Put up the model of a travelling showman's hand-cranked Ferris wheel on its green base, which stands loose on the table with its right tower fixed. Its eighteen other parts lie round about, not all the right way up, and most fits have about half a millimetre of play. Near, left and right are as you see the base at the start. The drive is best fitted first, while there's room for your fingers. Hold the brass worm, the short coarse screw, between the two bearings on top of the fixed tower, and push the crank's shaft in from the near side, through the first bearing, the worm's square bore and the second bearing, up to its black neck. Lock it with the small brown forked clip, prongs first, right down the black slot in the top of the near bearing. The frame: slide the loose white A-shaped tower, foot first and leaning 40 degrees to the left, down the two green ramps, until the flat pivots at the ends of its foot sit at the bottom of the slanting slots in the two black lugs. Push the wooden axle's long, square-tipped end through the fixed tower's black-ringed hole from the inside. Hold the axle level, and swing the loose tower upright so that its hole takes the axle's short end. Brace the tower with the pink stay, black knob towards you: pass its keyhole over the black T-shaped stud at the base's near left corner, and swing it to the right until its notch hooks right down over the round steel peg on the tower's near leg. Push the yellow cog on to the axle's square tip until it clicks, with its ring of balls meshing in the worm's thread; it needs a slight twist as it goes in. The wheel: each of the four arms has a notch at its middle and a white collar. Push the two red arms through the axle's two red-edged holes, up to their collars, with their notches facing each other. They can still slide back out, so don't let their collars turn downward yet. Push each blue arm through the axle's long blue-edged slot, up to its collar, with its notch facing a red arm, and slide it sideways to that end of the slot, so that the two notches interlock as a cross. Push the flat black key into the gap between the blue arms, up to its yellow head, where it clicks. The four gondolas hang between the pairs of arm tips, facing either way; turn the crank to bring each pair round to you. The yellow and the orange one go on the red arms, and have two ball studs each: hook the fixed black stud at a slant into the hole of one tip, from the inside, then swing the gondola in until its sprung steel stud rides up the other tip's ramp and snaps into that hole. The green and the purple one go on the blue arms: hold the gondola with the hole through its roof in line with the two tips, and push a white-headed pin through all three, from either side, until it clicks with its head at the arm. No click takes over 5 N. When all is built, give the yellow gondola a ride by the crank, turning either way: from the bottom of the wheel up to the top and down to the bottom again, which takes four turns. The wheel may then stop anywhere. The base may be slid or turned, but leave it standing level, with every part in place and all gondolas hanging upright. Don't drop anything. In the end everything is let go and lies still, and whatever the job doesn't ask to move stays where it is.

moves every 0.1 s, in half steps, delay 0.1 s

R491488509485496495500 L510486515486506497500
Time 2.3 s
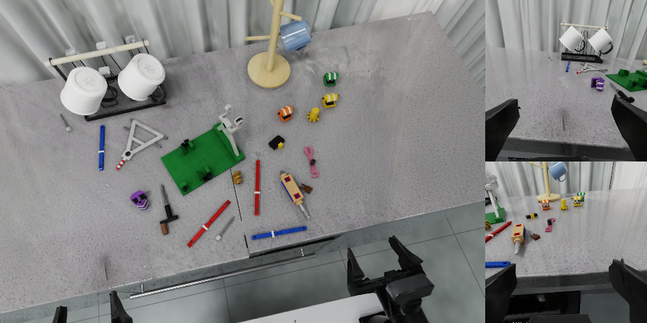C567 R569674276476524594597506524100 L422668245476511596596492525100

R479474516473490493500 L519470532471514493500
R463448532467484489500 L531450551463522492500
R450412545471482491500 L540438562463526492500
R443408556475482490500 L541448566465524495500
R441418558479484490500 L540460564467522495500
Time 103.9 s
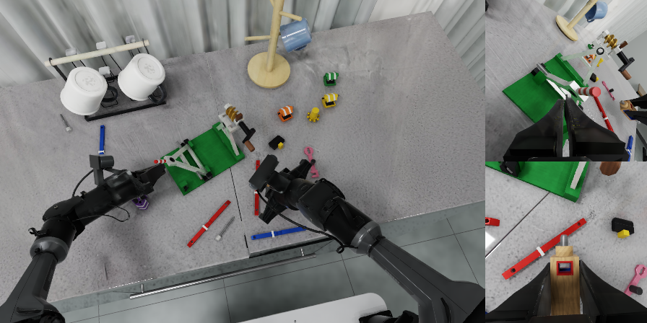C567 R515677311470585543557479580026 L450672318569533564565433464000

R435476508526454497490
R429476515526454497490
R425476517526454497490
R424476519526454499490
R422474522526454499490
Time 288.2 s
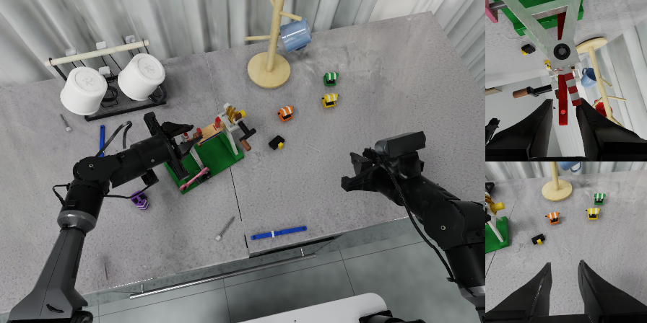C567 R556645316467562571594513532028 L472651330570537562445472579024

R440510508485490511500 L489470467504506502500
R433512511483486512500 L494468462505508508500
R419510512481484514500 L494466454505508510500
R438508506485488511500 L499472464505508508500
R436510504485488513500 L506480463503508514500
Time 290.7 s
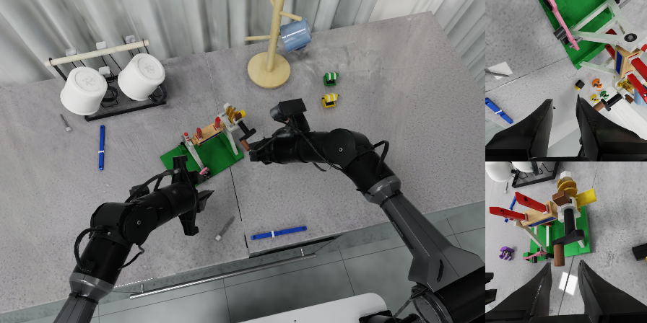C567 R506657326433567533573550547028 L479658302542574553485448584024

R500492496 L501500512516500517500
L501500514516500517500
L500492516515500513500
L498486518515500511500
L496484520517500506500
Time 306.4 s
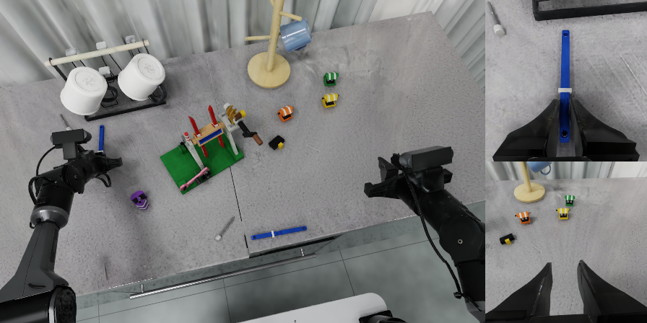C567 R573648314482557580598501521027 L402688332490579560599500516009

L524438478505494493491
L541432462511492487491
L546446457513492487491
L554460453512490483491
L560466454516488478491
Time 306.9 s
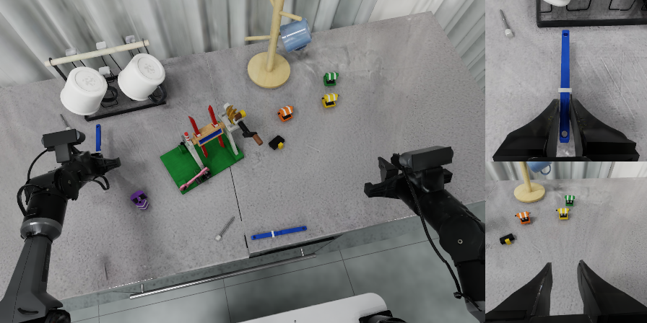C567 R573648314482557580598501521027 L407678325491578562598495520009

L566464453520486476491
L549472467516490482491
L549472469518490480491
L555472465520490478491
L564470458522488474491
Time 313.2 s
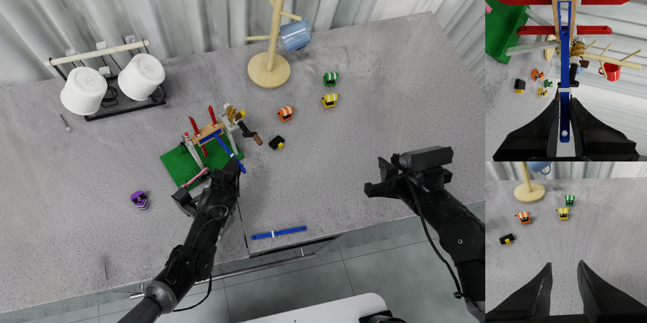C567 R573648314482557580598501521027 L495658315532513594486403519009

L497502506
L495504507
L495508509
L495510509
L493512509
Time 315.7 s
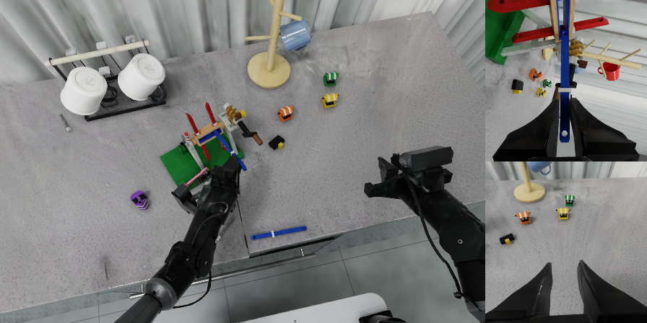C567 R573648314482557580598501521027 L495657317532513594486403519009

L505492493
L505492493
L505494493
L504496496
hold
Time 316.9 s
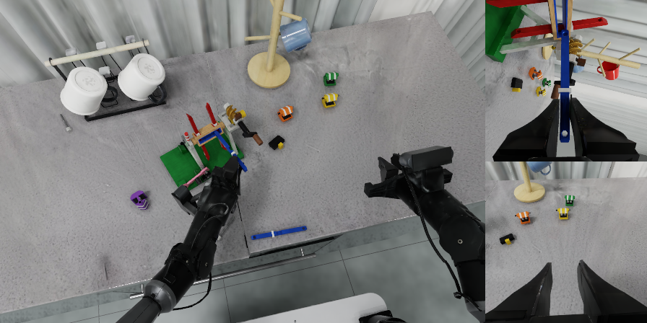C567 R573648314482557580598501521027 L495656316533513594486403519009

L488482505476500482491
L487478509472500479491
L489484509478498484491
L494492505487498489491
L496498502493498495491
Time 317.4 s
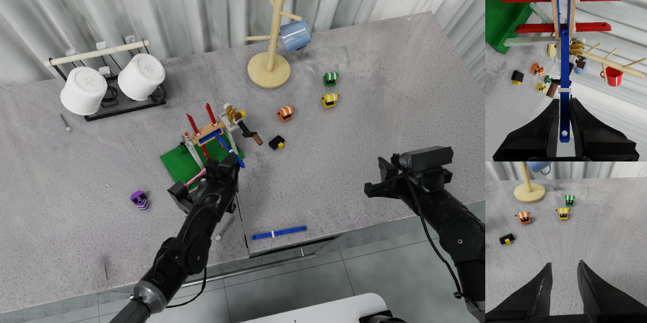C567 R573648314482557580598501521027 L494653316534522591477408531009

L498498504
L498498504
L498498504
hold
hold
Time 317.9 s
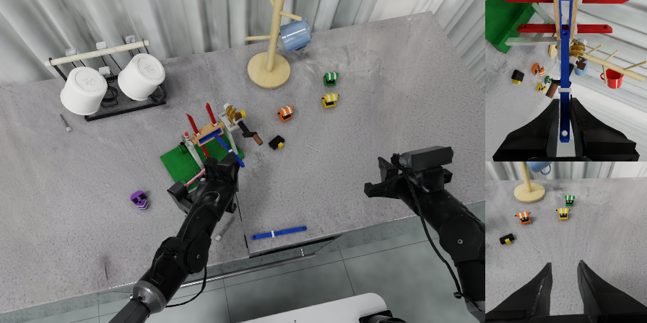C567 R573648314482557580598501521027 L494653316534523591476408532009

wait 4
L500500500
L498500498
hold
hold
L498500500
L498502500
L496502502
L496504504
L497506508
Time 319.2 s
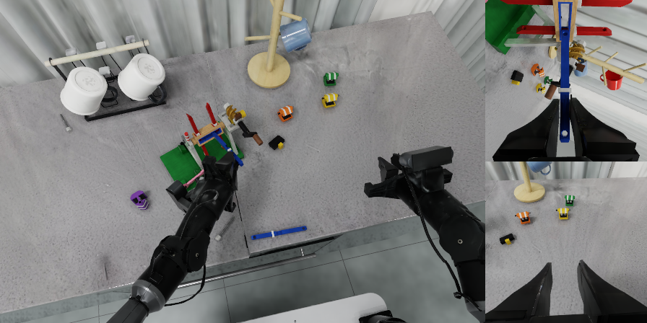C567 R573648314482557580598501521027 L493653317534523591475409532009

L497508508
L497508510
L495510513
L495508511
L497506508
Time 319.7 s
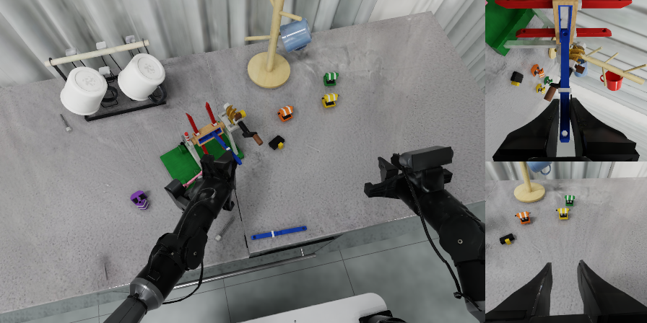C567 R573648314482557580598501521027 L493653317534523591475409533009

L499506506
L501504506
L501506506
L500504504
hold
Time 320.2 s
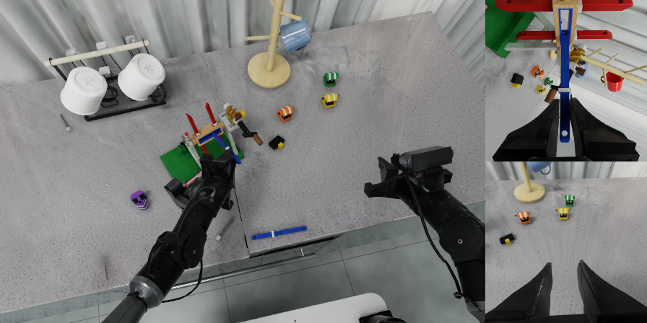C567 R573648314482557580598501521027 L492654318534524591475409533009

hold
hold
hold
hold
hold
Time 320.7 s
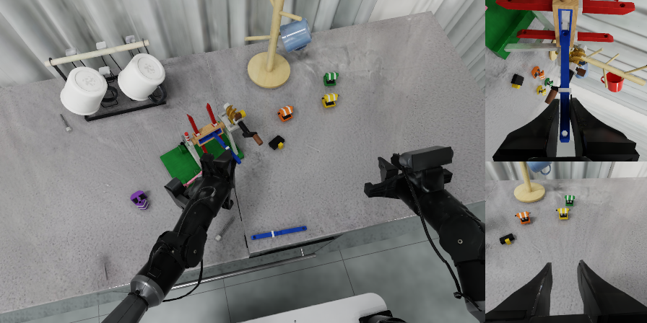C567 R573648314482557580598501521027 L492654318534523591475409533009

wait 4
L498506502502500502491
L497510506506498503491
L495514507509498505491
L494514505509498505491
L493512507
L491510509
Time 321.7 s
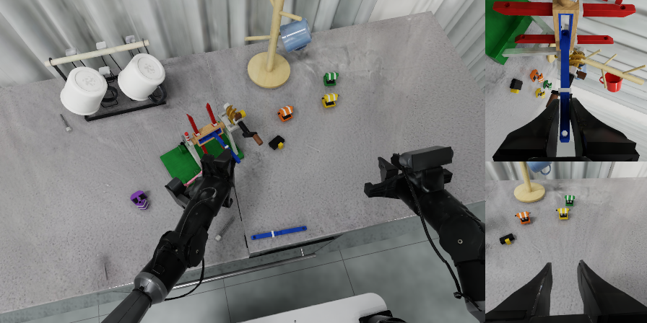C567 R573648314482557580598501521027 L492655320533520592477407529009

L489510511
L487508511
L489508509
L491506511
L491506513
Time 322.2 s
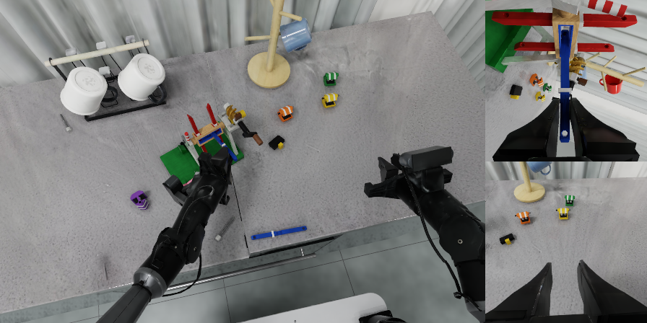C567 R573648314482557580598501521027 L490657322533520592478407528009

L491508515
L489508515
L491506511
L491506511
L491506513
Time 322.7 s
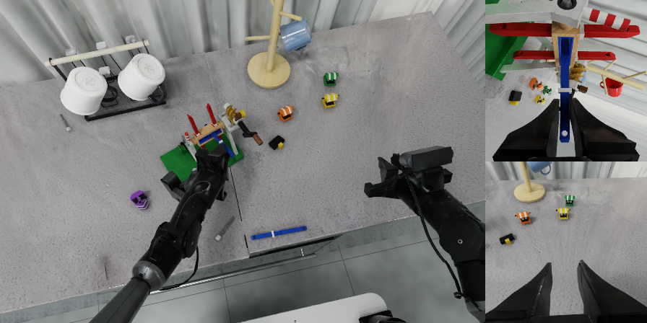C567 R573648314482557580598501521027 L488658324533520592478406528009

L491508515
L489508515
L491506511
L491506511
L491506511
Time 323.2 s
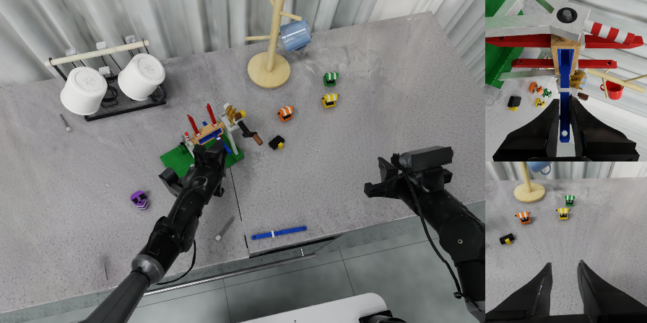C567 R573648314482557580598501521027 L486659327533520592478406528009

L489508513
L487508513
L489506511
L489506511
L491506513
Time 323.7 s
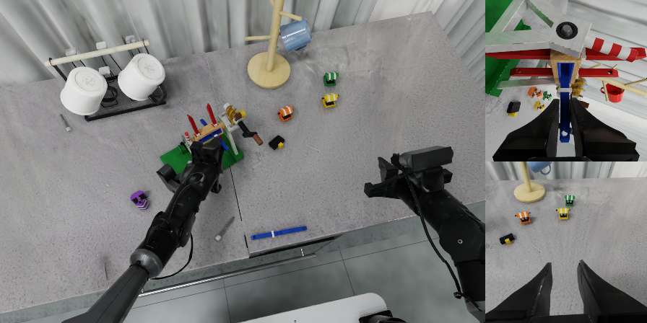C567 R573648314482557580598501521027 L485661330533520592478406528009

L489508513
L487508513
L489506511
L493504507
L494504503
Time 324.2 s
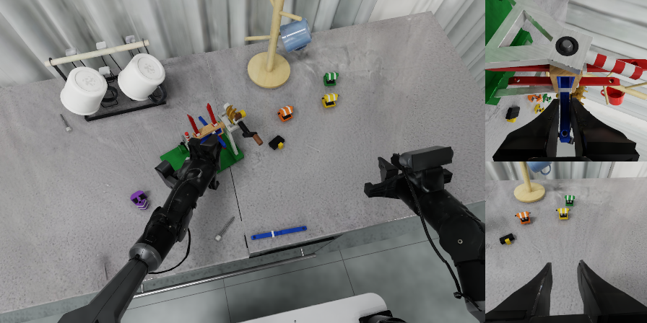C567 R573648314482557580598501521027 L483662332533519592478406527009

L492504503492490499491
L492504501486482497491
L496502500492492499491
L496502498502508500491
L494502499504510500491
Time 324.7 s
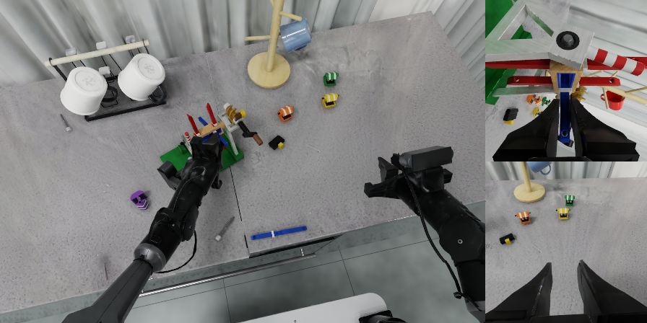C567 R573648314482557580598501521027 L484661332530521593476407529009

L494502497502506500491
L494502499
L492500499
L492502499
L494502499
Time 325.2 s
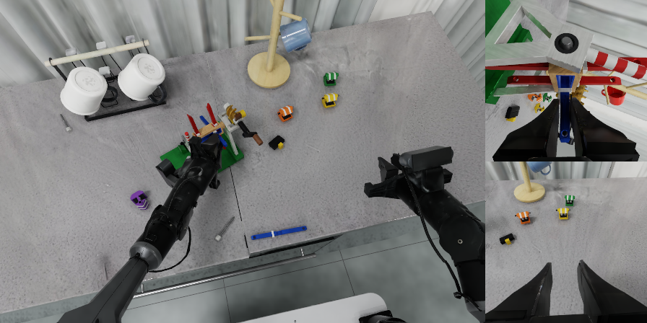C567 R573648314482557580598501521027 L484662332533520592478407528009

L494502499
L494502499
L494502499
L496502498
L496500498
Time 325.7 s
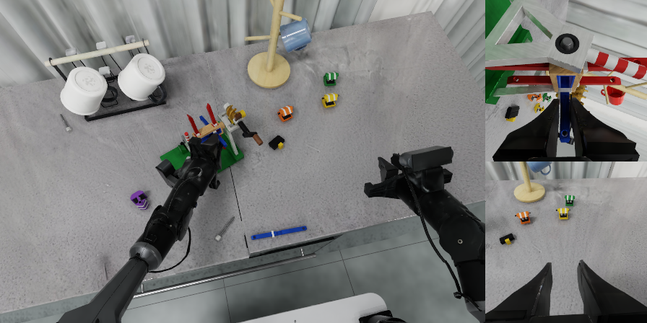C567 R573648314482557580598501521027 L484662332533519592478407528009

L496502498
L496500500
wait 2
L504500504500502500491
L511498505
L513498507500502502491
L517498508
L523496510
L525496512502504502491
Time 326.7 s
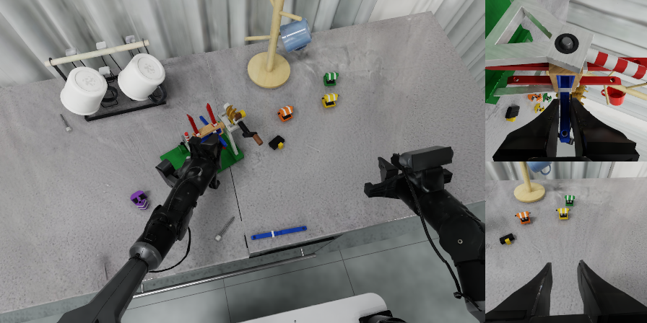C567 R573648314482557580598501521027 L484662332533520592478407529009

L523496510
L519496508
L515496507
L513496505
L515496505
L513496505
L513496505
L513496505
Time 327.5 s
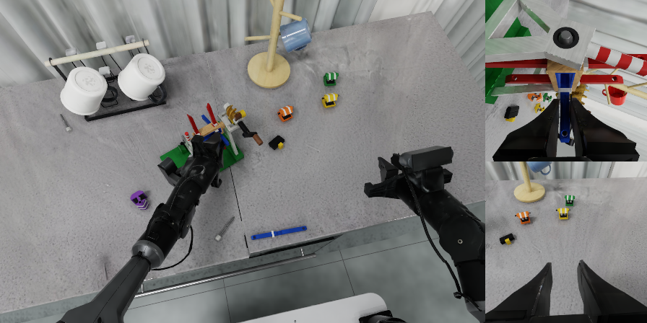C567 R573648314482557580598501521027 L485662333534520592478407529009

L513496505
L508496503
L506496501
L504498500
L504498500
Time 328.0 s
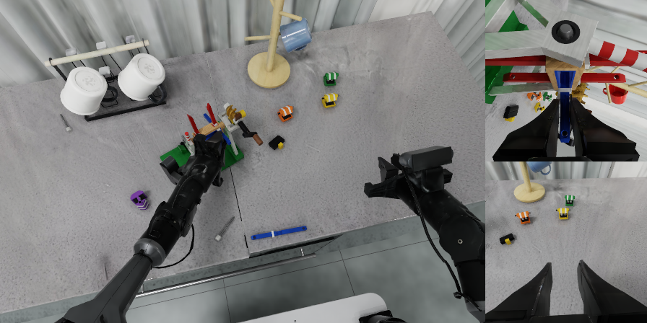C567 R573648314482557580598501521027 L486662334534520592479407528009

L504498500
L504498500
L502498500502500498516
R498500500 L502498500502500498516
L492494477500500500512
L481488454
L478486440502502502500
L480482440504504504500
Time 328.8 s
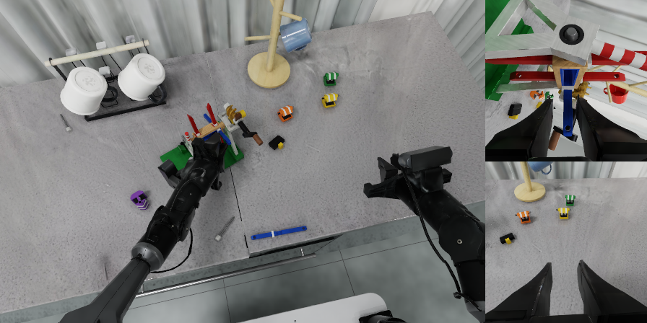C567 R573648314482557580598500522027 L485662330534521592479407529024

L491478445513512511500
L499478450520518518500
L508480455525522526500
L514484458527524528500
L514488462527526530500
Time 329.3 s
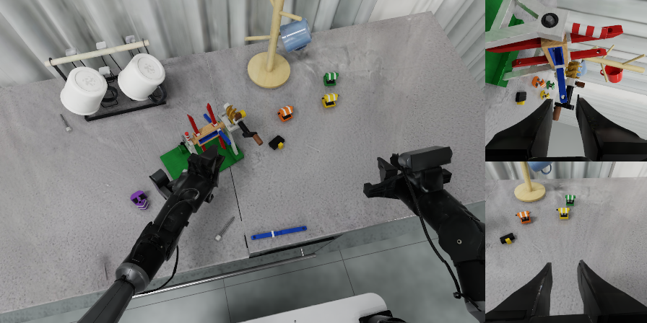C567 R572648314482557580598501522027 L485657321543515589492402520024

L514490462527526532500
L514494462527526532500
L514496462527526532500
L512500463527526530500
L513504465527524530500
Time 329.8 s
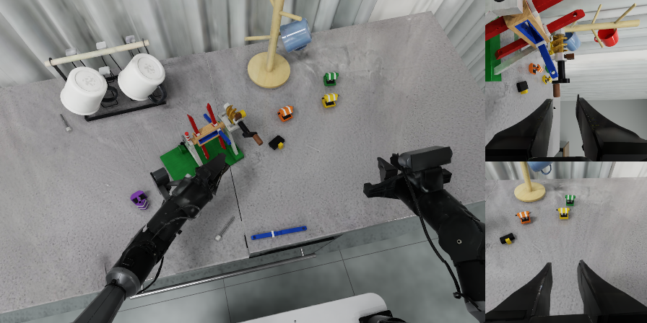C567 R572648314482557580598500522027 L488655315558508581514401500024

L513506465527524530500
L511508465527524530500
L509512465525522530500
L509516467525522530500
L509520467525520528500
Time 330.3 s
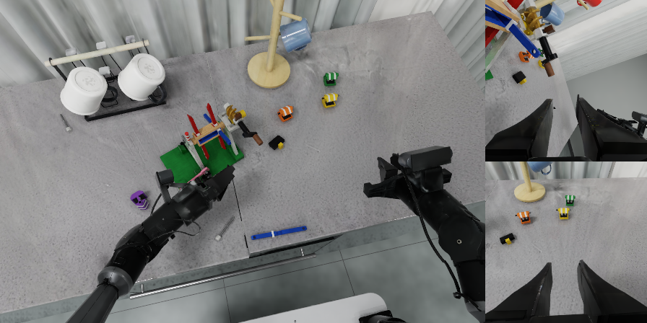C567 R573648314482557580598500522027 L492654309573506568532409475024

L509520469525520528500
L507524471525520528500
L507528473523520528500
L508530475523520528500
L508532479523518528500
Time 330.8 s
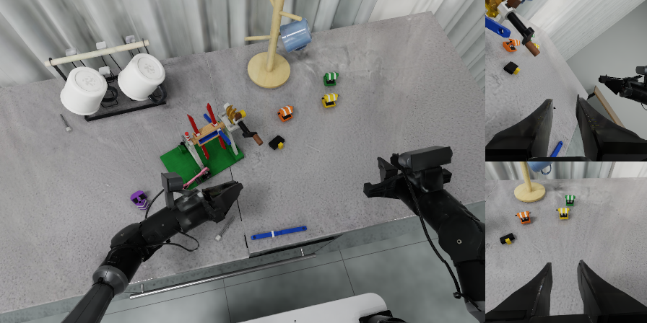C567 R573648314482557580598500522027 L496656301584510553541424449024

L506534481525518528500
L506538483523516528500
L507542485523516526500
L507544485523516526500
L507546487523516526500
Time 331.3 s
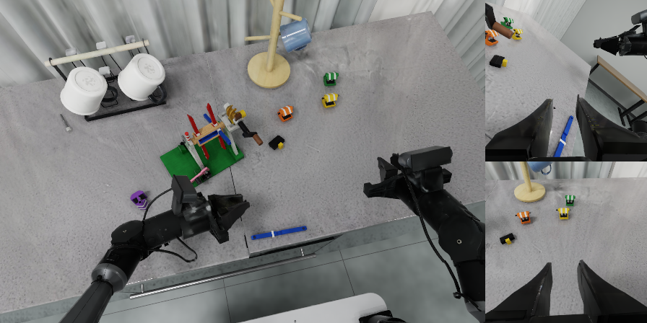C567 R573648314482557580598500522027 L499660294591519538542445427024

L509548487523516528500
L509550487523516528500
L513552485523516526500
L513556485523516526500
L513558487523514526500
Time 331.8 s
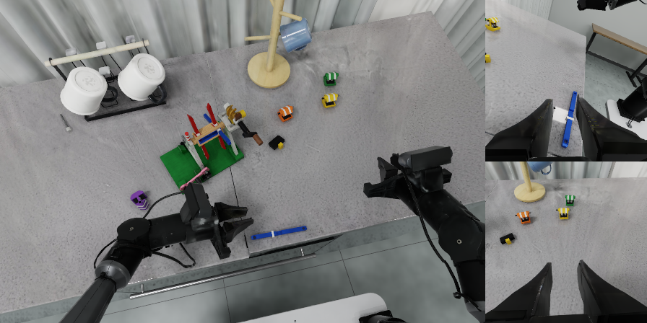C567 R573648314482557580598500522027 L501667288592531525534469411024

L513558489523512526500
L510556495520510524500
L506552501516504521500
L503548506512500517500
L503544510508496515500
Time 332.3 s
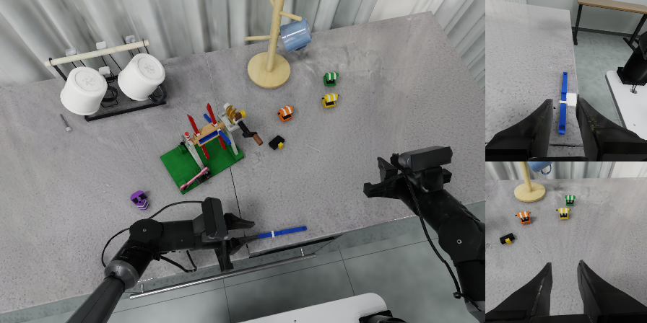C567 R573648314482557580598500522027 L504674282590541514520490403024

L501542512505494514500
L499540514505492512500
L499538514505492510500
L499538514505492510500
L499538514503492510500
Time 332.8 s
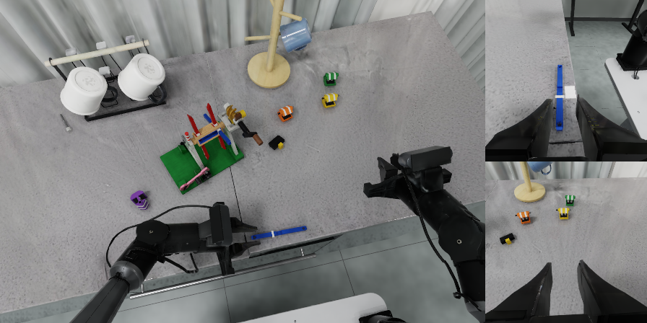C567 R573648314482557580598500522027 L505677280588546512514498401024

L498534516501488508500
L496530517499486506500
L494526519496486504500
L494524519496486502500
L494524519496484502500
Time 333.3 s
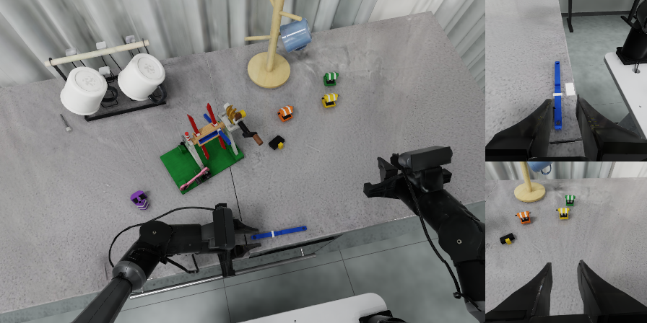C567 R573648314482557580598500522027 L506679279587548511512501401024

L496522518496484502500
L496520517496486502500
L497516510496490500500
L498508504
hold
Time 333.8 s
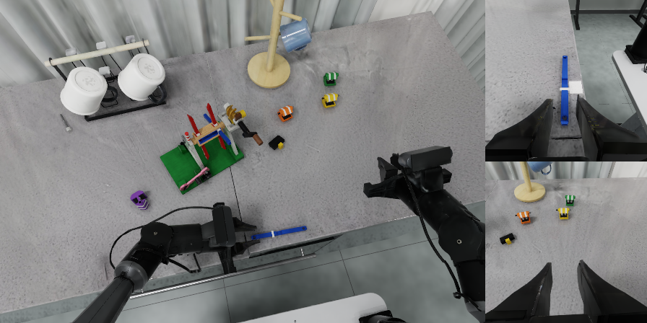C567 R573648314482557580598500522027 L505681282585550516518499402024

hold
hold
hold
L508508501
L516518502
L514516503
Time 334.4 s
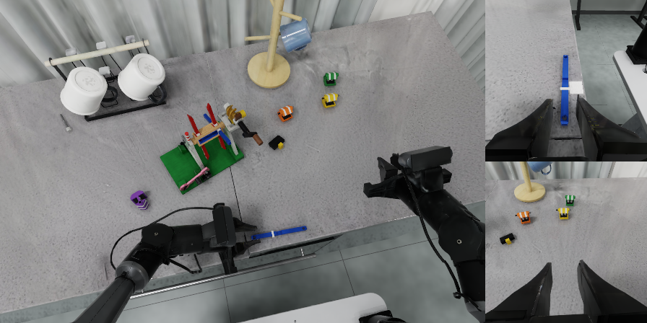C567 R573648314482557580598500522027 L506682282585549516519499402024

L515516505
L515514505502502500500
L517514504
L513508505
L511502507
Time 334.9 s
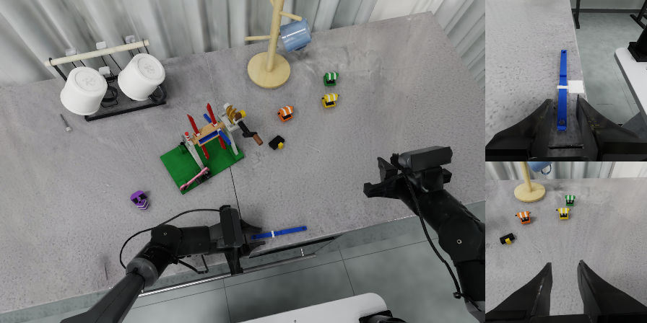C567 R573648314482557580598500522027 L509687282585550515518498402024

L513502507
L515502507
L515502509
L513498509
L507498507
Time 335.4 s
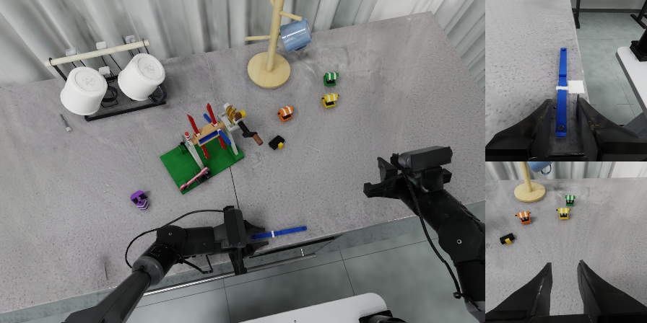C567 R573648314482557580598500522027 L511689282585550515518499402024

L504498504
L502498504
L502498504
L502498504
hold
hold
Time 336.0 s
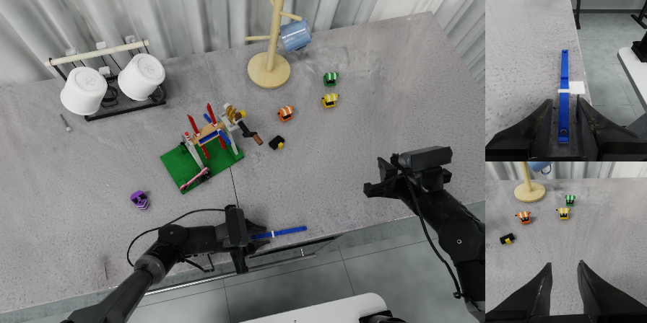C567 R573648314482557580598500522027 L511689283586549516518499402024

hold
hold
hold
L500498498500500500475
L500498498500500500475
L500498498500500500489
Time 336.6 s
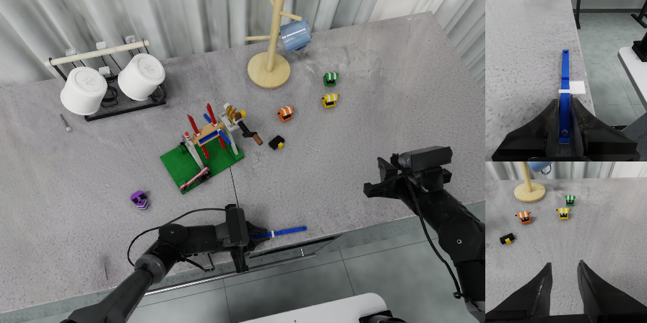C567 R573648314482557580598500522027 L511689283585550516518500402010

L500498498500500500491
L500498498500500500491
L500498498500500500491
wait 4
L500478498
L498460500
L496446504497494494491
L497440510495490488491
L494436517490480479491
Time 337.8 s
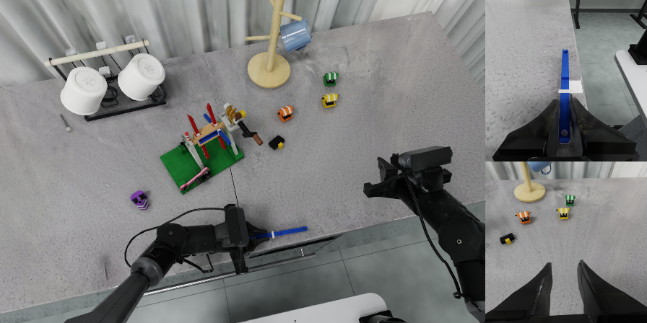C567 R573648314482557580598500522027 L511685282585550515519498402009

L490434521485474471491
L486434521483468468491
L484442520481466466491
L484448518478468464491
L484452520480468464491
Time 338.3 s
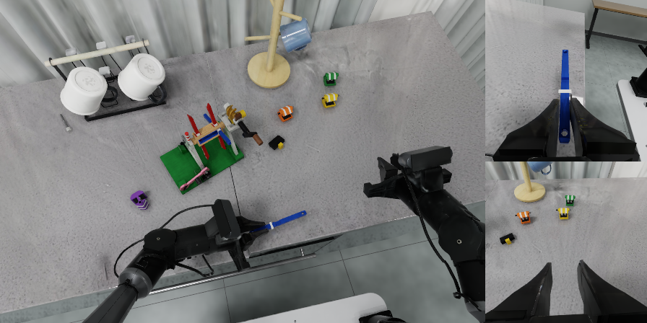C567 R573648314482557580598500522027 L509675284588539527535485408009

L484454518481468466491
L483454516483470466491
L481456516483470466491
L479460516483468466491
L479462516481468466491
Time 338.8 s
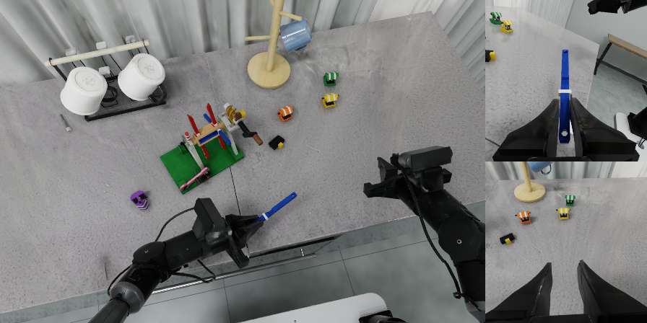C567 R573648314482557580598500522027 L506668287587526542550465421009

L481464516483470466491
L483466514483470466491
L485468511485470465491
L485468511485472465491
L483468512485472467491
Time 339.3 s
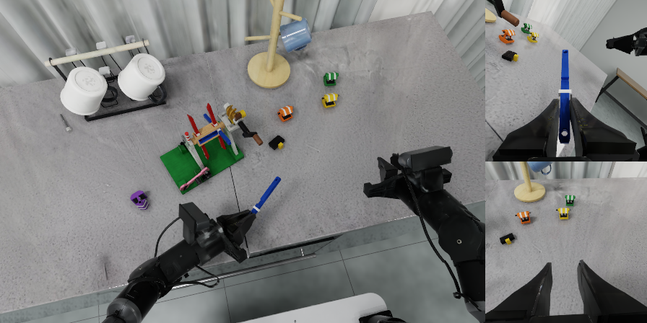C567 R573648314482557580598500522027 L502665289579517559557444440009

L483468512487472467491
L485470511487472467491
L485472511489472467491
L485472511489472467491
L485470513491472469491
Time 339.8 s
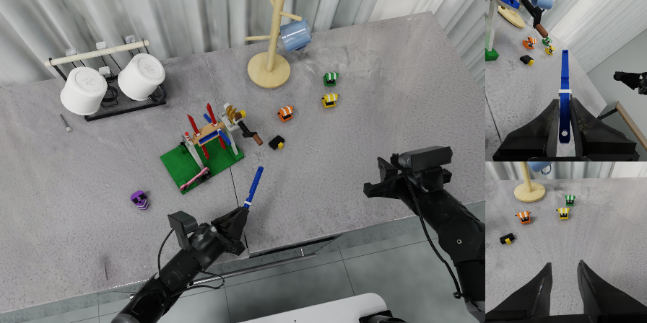C567 R573648314482557580598500522027 L498662290567513574555425463009

L485470513491472471491
L487470515493472471491
L487472515493472471491
L488472517493474473491
L488468519493474473491
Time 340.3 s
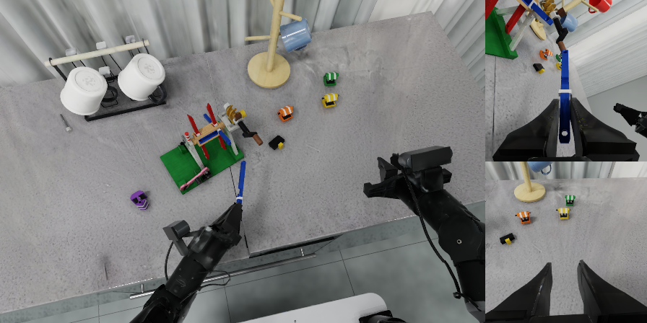C567 R573648314482557580598500522027 L495661292551513585545412486009

L490464521495472472491
L494460523497472472491
L494460525497472474491
L495462527496472476491
L497466530496472478491
